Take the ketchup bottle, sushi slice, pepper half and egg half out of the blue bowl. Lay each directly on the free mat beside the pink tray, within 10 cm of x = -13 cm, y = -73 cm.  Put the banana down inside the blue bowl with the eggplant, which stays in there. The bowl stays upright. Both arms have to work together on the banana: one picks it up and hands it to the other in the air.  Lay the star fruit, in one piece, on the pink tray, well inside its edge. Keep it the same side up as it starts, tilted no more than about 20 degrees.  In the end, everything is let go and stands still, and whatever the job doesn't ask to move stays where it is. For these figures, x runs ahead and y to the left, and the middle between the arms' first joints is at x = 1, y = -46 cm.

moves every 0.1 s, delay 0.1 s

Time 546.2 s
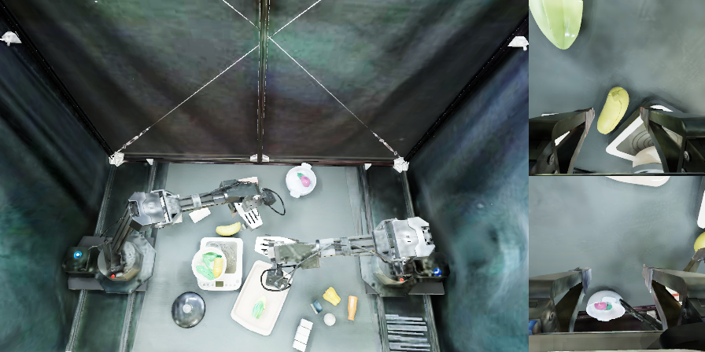C564 R523769319508594534598499480053 L484791342477596486448500585053

R500497500 L492517496
R500497500 L492523496
R500497500 L492526496
R500497500 L493526496
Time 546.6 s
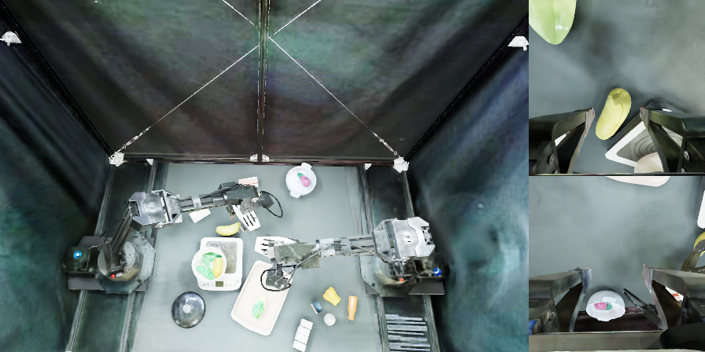C564 R523769319508594534598499480053 L482796341476596485448500585053

R500497500 L495520497
R500497500 L496515498
R500497500 L497510498
R500497500 L498507498
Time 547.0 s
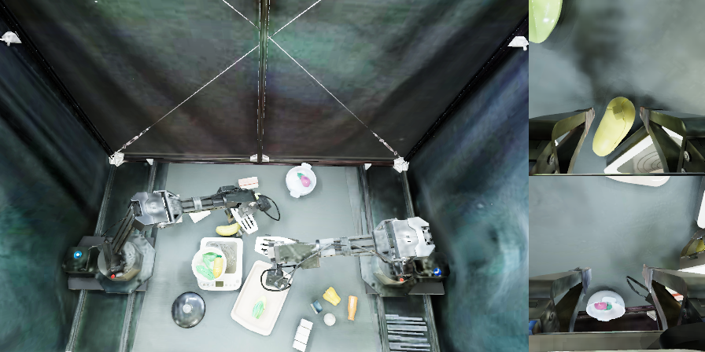C564 R523769319508594534598499480053 L480803340476596485447500585053

R500497500 L499504498500500501460
R500497500 L499503498500500501460
R500497500 L499502499500500501461
R500497500 L499502499500500500467
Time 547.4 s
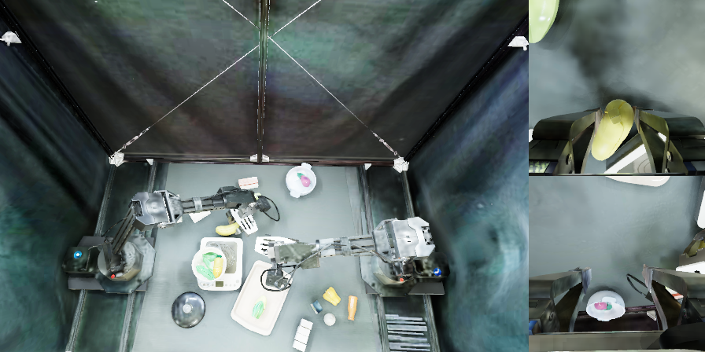C564 R523769319508594534598499480053 L480804340476596485447500585034

R500497500 L499502499500500500467
R500497500 L499502499500500501467
R500497500 L501493500501500500490
R500497500 L503483500501500498490
R500497500 L504473500
R500497500 L506464500
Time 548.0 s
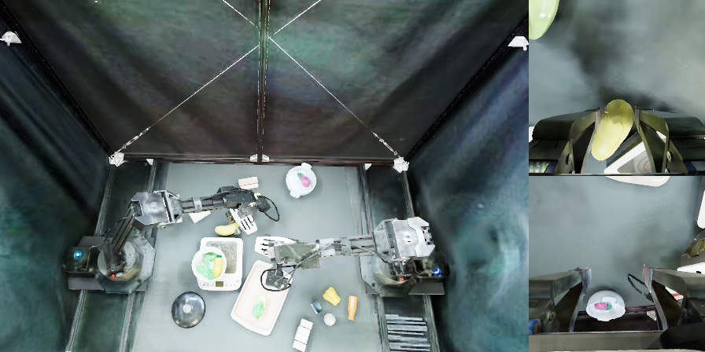C564 R523769319508594534598499480053 L480802340475596484447500585034

R500497500 L505455501
R500497500 L505448500
R500497500 L505461500
R500497500 L505478500
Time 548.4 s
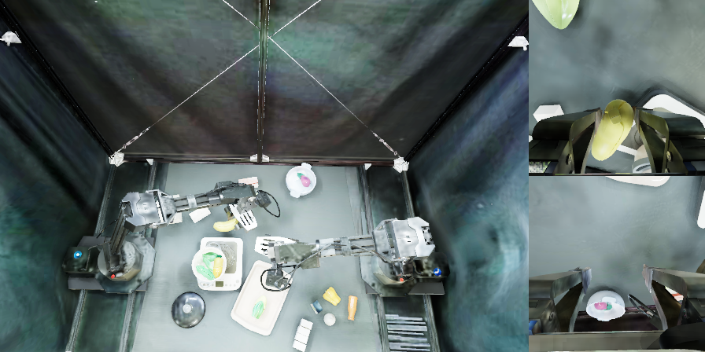C564 R523769319508594534598499480053 L480790340476596485448500585034

R500497500 L505490500
R500497500 L504492500
R500497500 L505493500
R500497500 L505493500
R500497500 L505493500
R500497500 L505493500
R500497500 L505493500
R500497500 L505493500
R500497500 L504493500
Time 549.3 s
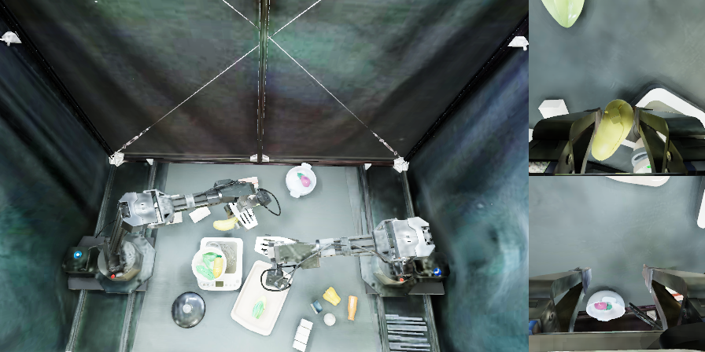C564 R523769319508594534598499480053 L480787340477596485447500585034

R500497500 L502496500
L501498499
hold
hold
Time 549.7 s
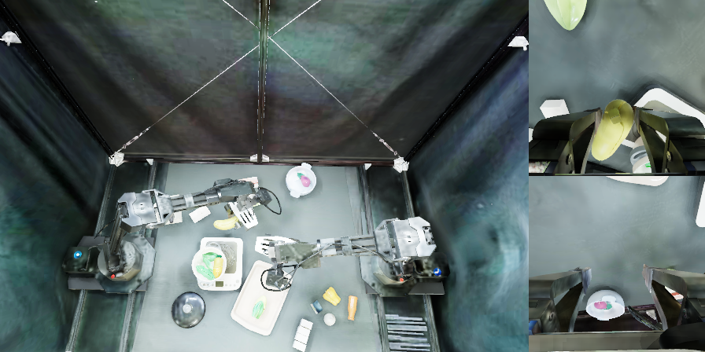C564 R523768319507594534598500480053 L481786340477596485447501585034

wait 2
R498500501 L502499500500497500490
R496500501 L503500500500495500490
R494500502 L506499502500489500490
R493501503 L509500503500485500490
R491503504 L510502504499481501490
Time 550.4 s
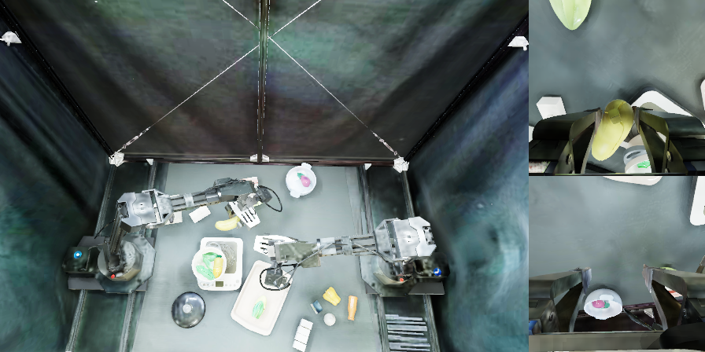C564 R521766319505594533598501480053 L483784340480597484438500578034

R489504504 L510504506499479501490
R488503504 L510505506499479501490
R487503504 L511505507499478501490
R485503505 L511505506499478501490
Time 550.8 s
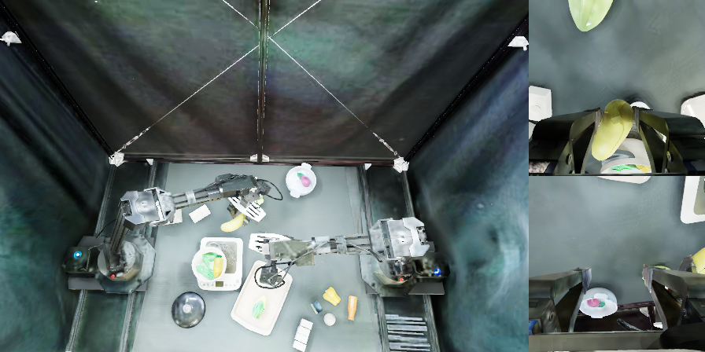C564 R517766321506594533598501480053 L486784341484597480422500562034

R484503505 L512504507499478501490
R484503505 L512505506499478501490
R484503505 L512505506499478501490
R484504506 L512505505499478501490
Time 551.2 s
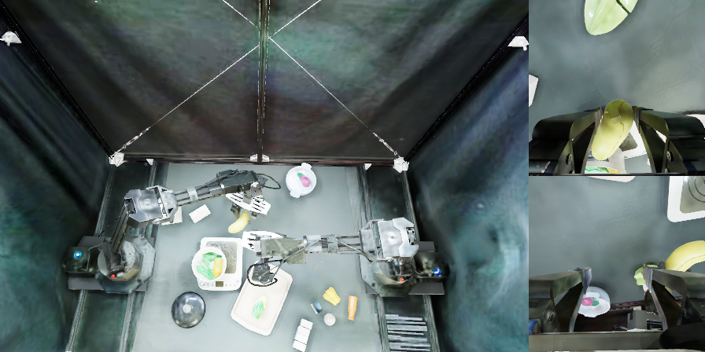C564 R511765322506594534598501481053 L491783342490597476408500538034

R484505506 L511505505499478501490
R484508507 L511506505499478500490
R484510508 L512505504499478500490
R490517509 L512505503499478501490
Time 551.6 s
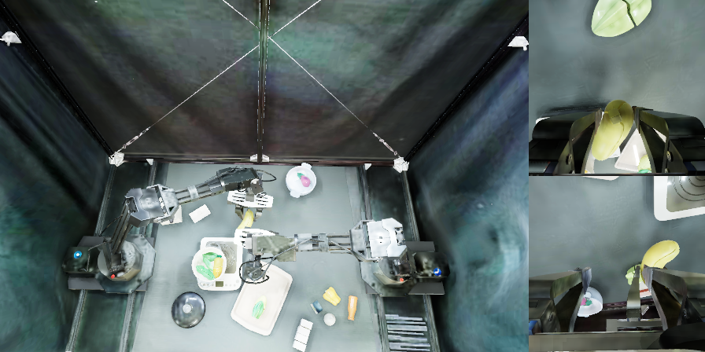C564 R506765324506594534598501481053 L495783342497597474401500512034

R496521508 L512505503499479501490
R499517505 L508505503499486500490
R502516503 L509506500499493500490
R503515503 L509505498499495501490
